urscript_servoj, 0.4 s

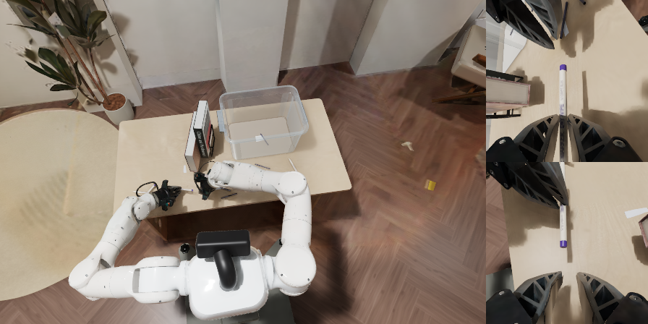R joints -10 -77 -17 -76 71 36 13, 443 135 67, 12 50 -86, 97 -22 0, 22. L joints 83 -25 -59 -94 15 -18 -27, 451 241 59, 54 -55 -64, -69 15 -71, 8. Camera -114 -45 1360, 47 -2 -88, -6 -100 0
servoj([-0.1733, -1.3404, -0.3015, -1.3281, 1.2473, 0.6197, 0.2326]) # right
rq_move(190) # right
servoj([1.4446, -0.4408, -1.0322, -1.6480, 0.2587, -0.3180, -0.4649]) # left
rq_move(232) # left

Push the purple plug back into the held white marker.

servoj([-0.1630, -1.3003, -0.3034, -1.3743, 1.2499, 0.6355, 0.2157]) # right
rq_move(192) # right
servoj([1.3159, -0.4355, -1.0198, -1.6654, 0.0603, -0.0481, -0.8811]) # left
rq_move(255) # left
